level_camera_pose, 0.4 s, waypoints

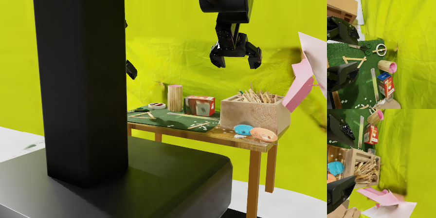R 251 92 1064, 32 58 74, 91 1 -41, 82. L -145 146 1297, 43 75 50, 75 1 -66, 49. Camera 310, 0 21 98, 100 0 0
R563523516532558574591501459082 L464537574543575550575501434049

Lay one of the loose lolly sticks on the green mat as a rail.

L472559576520596520570500429022
